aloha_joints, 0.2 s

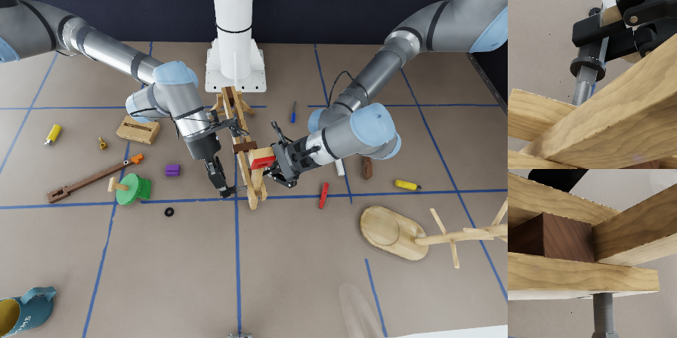R joints 32 -50 80 -45 79 -34, 620 -34 152, 66 32 -68, 70 10 71, 19. L joints -47 -134 -65 -149 -138 -18, 569 79 146, -5 -58 -81, -89 -34 30, 0. Camera 807 5 703, -41 7 -91, 6 100 5
[-0.816, -2.343, -1.137, -2.607, -2.408, -0.315, 0.00, 0.556, -0.866, 1.393, -0.792, 1.372, -0.596, 0.22]

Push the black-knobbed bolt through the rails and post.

[-0.814, -2.347, -1.138, -2.609, -2.404, -0.315, 0.00, 0.541, -0.848, 1.381, -0.786, 1.373, -0.593, 0.00]
